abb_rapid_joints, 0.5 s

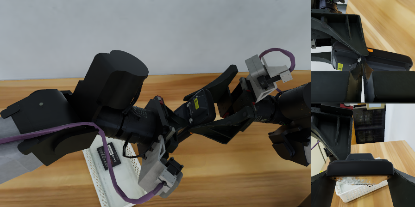R joints 33 70 29 64 -53 23, 191 -37 288, 4 97 22, 100 -2 -8, 75. L joints -57 71 71 -36 30 91, 159 -11 297, -3 -86 -51, -30 50 -81, 0. Camera -64 74 723, 54 -7 -84, -7 -100 3
T_ROB_R: MoveAbsJ [32.6,70.2,28.7,63.7,-53.4,23.0], vmax, fine, tool0;
T_ROB_R: g_MoveTo 74.8;
T_ROB_L: MoveAbsJ [-56.7,70.7,71.2,-36.5,29.8,91.4], vmax, fine, tool0;
T_ROB_L: g_MoveTo 0.0;

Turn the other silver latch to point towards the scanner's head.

T_ROB_R: MoveAbsJ [32.8,69.7,28.9,63.0,-53.2,22.9], vmax, fine, tool0;
T_ROB_R: g_MoveTo 33.9;
T_ROB_L: MoveAbsJ [-56.8,72.1,71.9,-35.4,30.0,91.1], vmax, fine, tool0;
